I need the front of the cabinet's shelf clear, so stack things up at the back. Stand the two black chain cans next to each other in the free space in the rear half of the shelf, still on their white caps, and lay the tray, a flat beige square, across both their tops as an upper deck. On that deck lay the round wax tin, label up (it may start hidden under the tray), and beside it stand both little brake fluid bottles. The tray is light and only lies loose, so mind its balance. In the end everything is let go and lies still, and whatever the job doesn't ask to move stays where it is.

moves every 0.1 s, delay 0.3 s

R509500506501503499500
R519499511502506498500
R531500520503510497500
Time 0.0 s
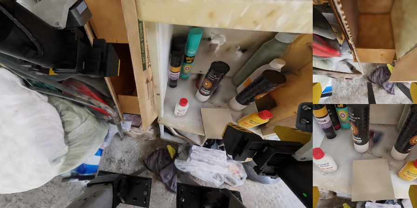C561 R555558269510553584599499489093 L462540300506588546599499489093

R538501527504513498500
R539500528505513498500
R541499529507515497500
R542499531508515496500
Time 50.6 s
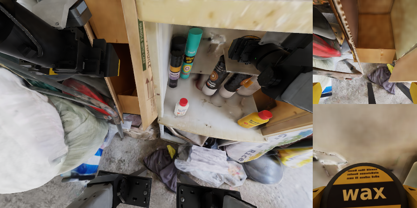C561 R580554340521525595598500479071 L462540300506588546599499489093

R501524500494500500515
R501523500494500500510
R501523500494500500500
R501523500494500500500
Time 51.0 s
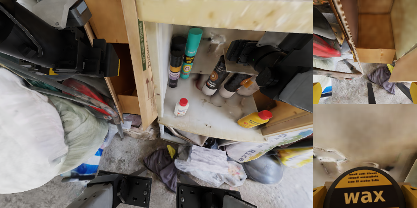C561 R580556341521526594598500479085 L462540300506588546599499489093

R501523500494500500500
R499517494496500500500
R497511487498499500500
R493507473500498500500
R490498460503497499500
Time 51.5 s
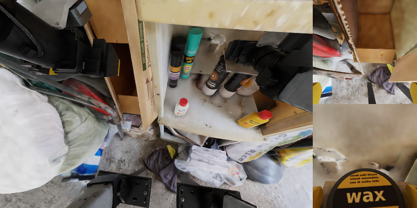C561 R580556341521526594598500479085 L462540300506588546599499489093

R488490461505496499500
R486488462507492498500
R481488464508488497500
R476490462507486497500
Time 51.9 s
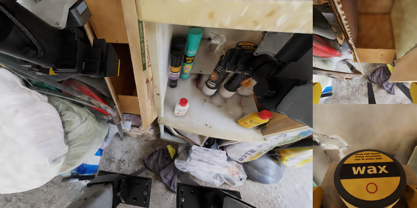C561 R578559332520527594598500479085 L462540300506588546599499489093

R471490462508483496500
R467492462509480494500
R467498464508479494500
R465507467506478495500
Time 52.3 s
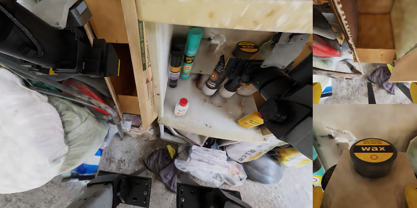C561 R572556319511520597599499489085 L462540300506588546599499489093

R463513469505476495500
R465515472505478495500
R467522476503477496500
R467526479502477497500
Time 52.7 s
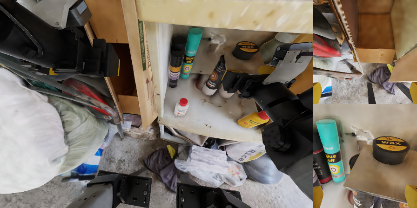C561 R565558311496515599600496504085 L462540300506588546599499489093

R469529481501478498500
R468535482500477499500
R468539482499477500500
R469538482499478500500
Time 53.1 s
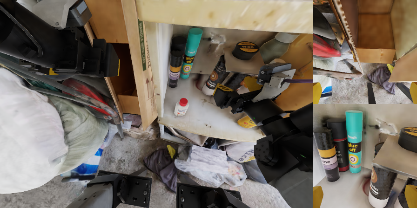C561 R557565305478514597597494523085 L462540300506588546599499489093

R468537481500478500500
R468536480500478501500
R468536479500478502500
R467535478499479502500
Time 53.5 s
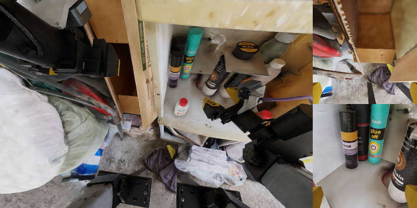C561 R549578302459518589590496542085 L462540300506588546599499489093

R468532478500480503500
R471528478500482503500
R473523480500484503500
R475517481501486503500
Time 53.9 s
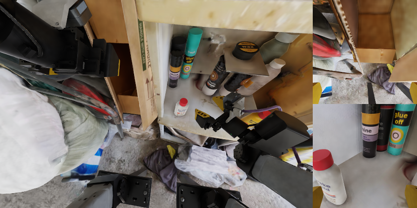C561 R544588299447519583584499554085 L462540300506588546599499489093

R478515483501488503500
R479515483499489504500
R482512484499490504500
R483510484499491504500
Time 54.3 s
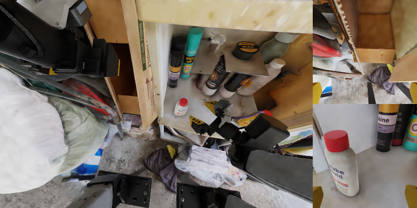C561 R539594297439519577578500562085 L462540300506588546599499489093

R484510484499492505500
R484510485498492505500
R483510485498492505500
R484507486499492504500
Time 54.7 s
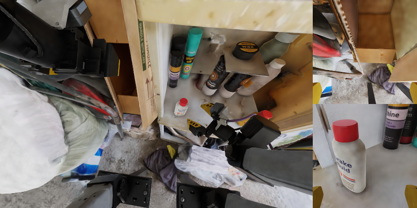C561 R537597296436519574575499566085 L462540300506588546599499489093

R486506486498493505500
R488504487498494505500
R489503487498495505500
R489503487498495505500
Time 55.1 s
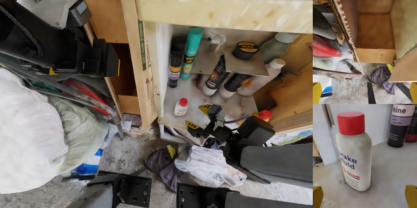C561 R536599295433519572573499568085 L462540300506588546599499489093

R489503487498495505500
R489503487497495505500
R489504487497495506500
R489504487497495506500
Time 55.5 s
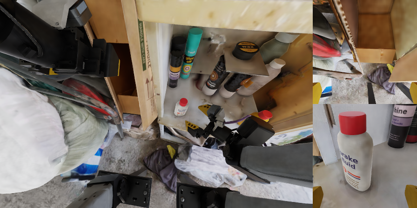C561 R536599295433519572573498568085 L462540300506588546599499489093

R489504487497495506500
R489503487497495506500
R489503487497495506500
R489503487496495506500
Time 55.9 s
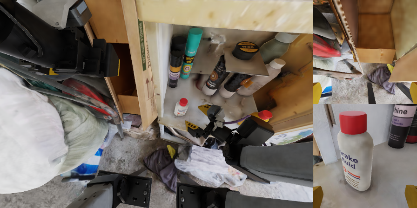C561 R535599295433518572573498568085 L462540300506588546599499489093

R489503487496495506500
R489503487496495506500
R489503487496495506500
R489503487496496506500
R491503488496496505500
R491503489496497505500
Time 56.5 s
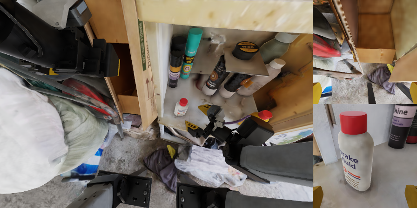C561 R535599295432518572572498569085 L462540300506588546599499489093

R492503490496497505500
R492502490497497505500
R492502490497497505500
R492502490497497505500
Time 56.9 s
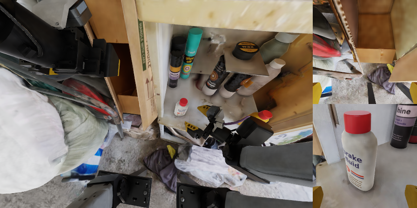C561 R535599294432518571572499569085 L462540300506588546599499489093

R493502491497497504500
R493503491497497504500
R494502492497498504500
R494503493497498504500
R495503493497498504500
R495502494497498503500
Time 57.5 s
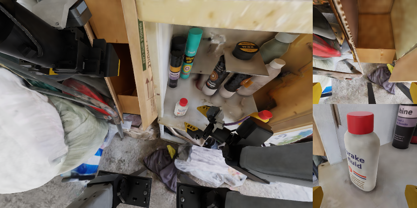C561 R534599294431517570571500570085 L462540300506588546599499489093

R495502494497498503500
R495502494497499503500
R496502494497499503500
R496502494497499503500
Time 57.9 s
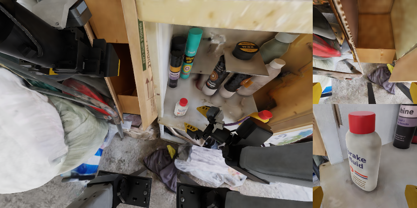C561 R534599293431517570571500570085 L462540300506588546599499489093

R496502495498499503500
R496502495498499503500
R497501502498501501500
R498501509499503500500
R494502516499504500500
R492503523499506500500
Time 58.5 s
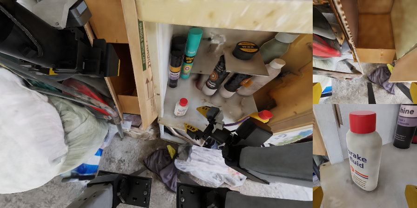C561 R534599293431517570571500571085 L462540300506588546599499489093

R489501523499506501500
R489499524500506501500
R490498525501506500500
R490498526501506500500
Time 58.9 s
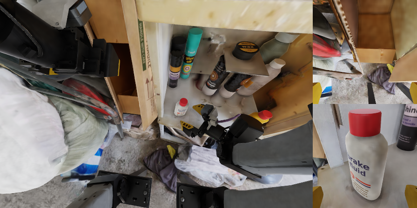C561 R528601298429518569570501572085 L462540300506588546599499489093

R494498523501506500500
R497499518500506500500
R502500513500506501500
R504500509500505501500
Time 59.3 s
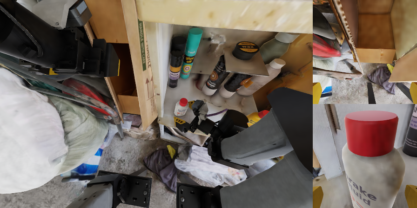C561 R522601303429518568570500572085 L462540300506588546599499489093

R505500508500504501494
R505499507500504500494
R505499507500504500488
R504500506500504500488
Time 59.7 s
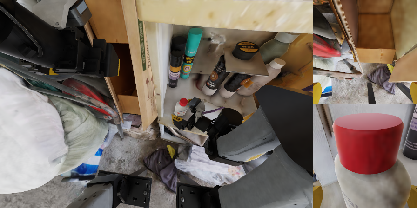C561 R522601304430517569571501571083 L462540300506588546599499489093

R504499506500503500488
R504499506500503500488
R504500506500503500488
R504500506500503500488
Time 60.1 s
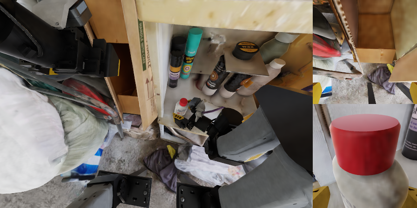C561 R522601304430517570571500571066 L462540300506588546599499489093

R504500506500503500488
R504500505500503500488
R504500505499503500488
R503500504499503500488
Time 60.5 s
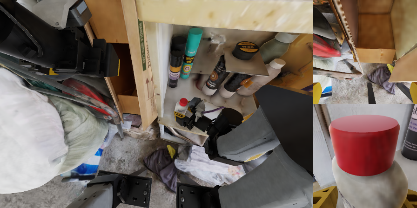C561 R522601304430517570571500571047 L462540300506588546599499489093

R503500504499503500488
R503500504499503500494
R503500504499503500494
R503494504498502501494
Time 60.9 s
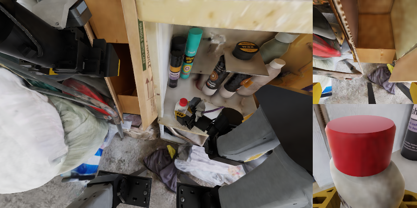C561 R522601304431517570571500570044 L462540300506588546599499489093

R502488503497502501504
R512475506497508501500
R521463510498513501500
R531454512499520501500
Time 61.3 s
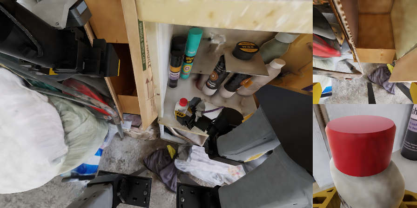C561 R522601305431518570572502570044 L462540300506588546599499489093

R539454513498525502500
R544456512497528503500
R546458512497530503500
R547456511498530503500
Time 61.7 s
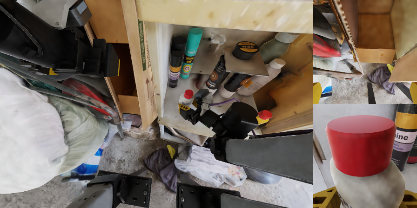C561 R528586307442515580580497559044 L462540300506588546599499489093

R549453509499531503500
R548451505500531503500
R547449501502531503500
R545449497503530503500
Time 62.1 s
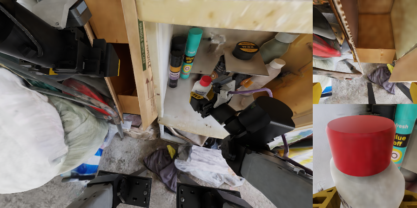C561 R541570310467514593594498534044 L462540300506588546599499489093

R544448495505530502500
R540451493506527502500
R535454492507524501500
R527464493506518501500
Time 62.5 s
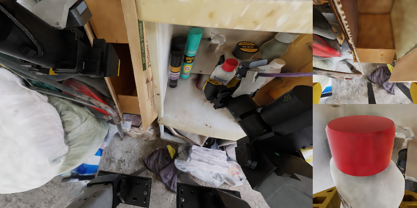C561 R551556309492512599600499508044 L462540300506588546599499489093

R521471494505514501500
R515475495505510500500
R511476496506507499500
R508473497507505499500
